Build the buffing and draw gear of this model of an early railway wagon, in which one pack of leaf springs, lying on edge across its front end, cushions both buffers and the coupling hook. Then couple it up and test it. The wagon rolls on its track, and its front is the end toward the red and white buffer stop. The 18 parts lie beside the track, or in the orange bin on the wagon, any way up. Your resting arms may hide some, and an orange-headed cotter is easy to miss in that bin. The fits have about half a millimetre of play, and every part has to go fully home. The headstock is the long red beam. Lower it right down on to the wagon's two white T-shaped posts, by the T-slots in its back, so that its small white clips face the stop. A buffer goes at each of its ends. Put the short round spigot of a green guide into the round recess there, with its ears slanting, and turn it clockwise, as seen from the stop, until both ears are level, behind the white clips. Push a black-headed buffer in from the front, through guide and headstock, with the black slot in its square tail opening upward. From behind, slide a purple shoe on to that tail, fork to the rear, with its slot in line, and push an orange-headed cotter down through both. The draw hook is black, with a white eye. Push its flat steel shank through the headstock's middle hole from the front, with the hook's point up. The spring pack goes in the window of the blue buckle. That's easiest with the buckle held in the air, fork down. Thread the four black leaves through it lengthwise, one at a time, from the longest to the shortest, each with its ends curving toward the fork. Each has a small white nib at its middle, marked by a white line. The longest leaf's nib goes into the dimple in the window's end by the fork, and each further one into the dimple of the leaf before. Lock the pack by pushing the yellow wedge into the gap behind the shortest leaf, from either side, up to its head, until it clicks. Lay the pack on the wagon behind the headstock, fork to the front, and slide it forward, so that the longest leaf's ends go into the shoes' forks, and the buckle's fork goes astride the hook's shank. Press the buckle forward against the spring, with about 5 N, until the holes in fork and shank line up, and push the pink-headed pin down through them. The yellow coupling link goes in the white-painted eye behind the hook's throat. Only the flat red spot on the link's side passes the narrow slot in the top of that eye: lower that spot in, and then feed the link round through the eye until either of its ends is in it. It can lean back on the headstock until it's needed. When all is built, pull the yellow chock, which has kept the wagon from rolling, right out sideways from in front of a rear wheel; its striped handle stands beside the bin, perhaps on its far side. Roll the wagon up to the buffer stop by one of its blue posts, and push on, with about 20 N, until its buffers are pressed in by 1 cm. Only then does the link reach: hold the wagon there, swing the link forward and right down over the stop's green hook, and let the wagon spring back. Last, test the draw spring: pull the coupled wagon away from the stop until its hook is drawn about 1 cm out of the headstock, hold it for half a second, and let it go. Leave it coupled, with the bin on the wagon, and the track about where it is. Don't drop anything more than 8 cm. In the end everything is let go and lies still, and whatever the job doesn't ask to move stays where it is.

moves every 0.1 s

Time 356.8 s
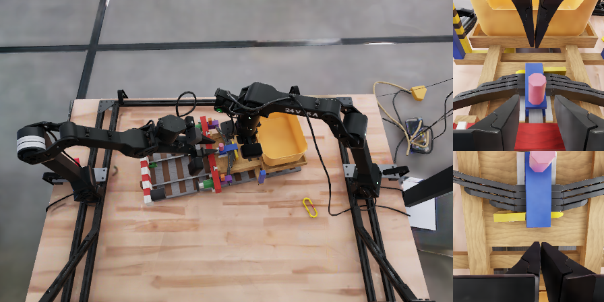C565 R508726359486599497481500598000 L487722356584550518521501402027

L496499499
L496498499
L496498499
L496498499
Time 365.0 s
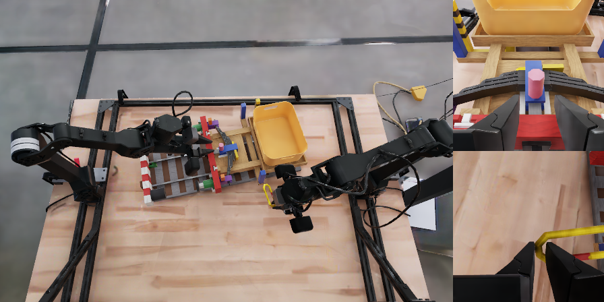C565 R530720304447585496480493598008 L484721356584550518520501402027

hold
hold
hold
R490497504502501503493
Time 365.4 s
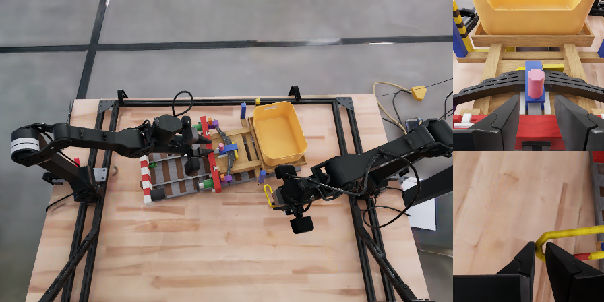C565 R529720304447585496480493598008 L484721356584550518520501402027

R466489516508504511493
R440477532515509520493
R427469547520513524493
R431466554522516523493
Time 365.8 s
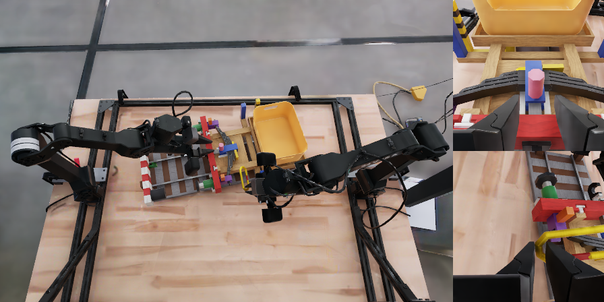C565 R506712318428567520498469595008 L484721356584550518520501402027

R446469551519516518493
R468478535513511512493
R488491515505505505493
R498499503
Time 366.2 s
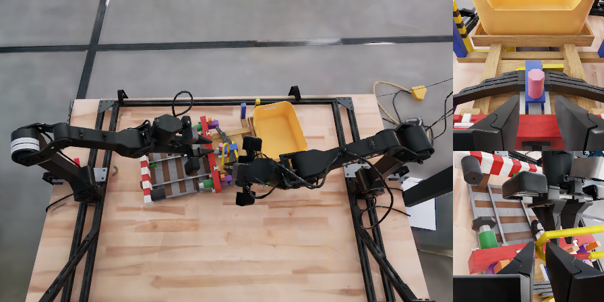C565 R494705330424552539515455588008 L484721356584550518520501402027

hold
hold
hold
L501498498498501499500
L503495497492502498500
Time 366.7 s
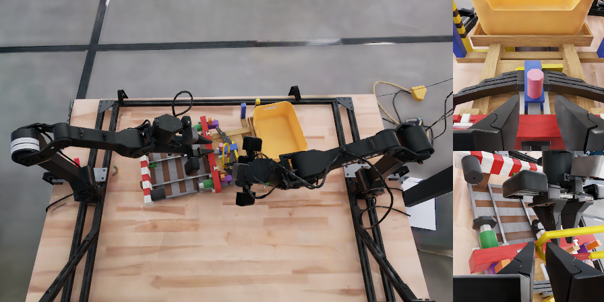C565 R494705329424552539515455588008 L484721355585550516520499402027

L507489493485503498500
L509483490478504497500
L509478487473505498500
L508473485469506498500
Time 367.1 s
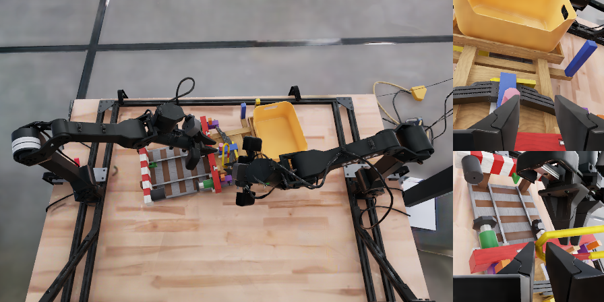C565 R494705329424552539515455588008 L488714351587550496514467407027

L505469485467506499500
L502467485466506501500
L498465487467507502500
L496467488470507503500
